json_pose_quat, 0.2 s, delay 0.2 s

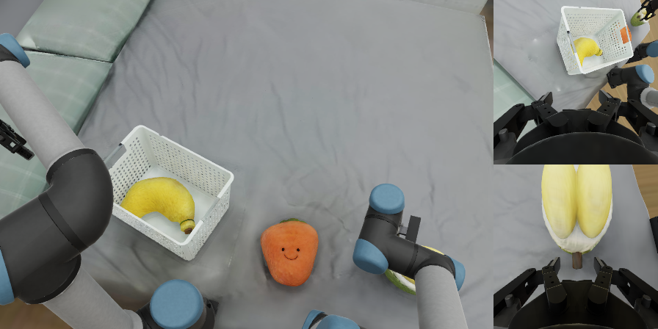R 316 -229 96, -3 -25 -97, -99 13 -1, 61. L 224 724 345, 0 -46 -89, -50 -77 40, 85. Camera -150 36 1180, 50 14 -86, 28 -96 0
{"right": {"position": [0.316, -0.229, 0.096], "rotation": [0.093, 0.656, -0.744, 0.086], "gripper": 0.061}, "left": {"position": [0.224, 0.724, 0.345], "rotation": [0.229, 0.939, -0.251, 0.063], "gripper": 0.085}}

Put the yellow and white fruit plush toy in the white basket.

{"right": {"position": [0.314, -0.231, 0.088], "rotation": [0.094, 0.656, -0.744, 0.084]}}
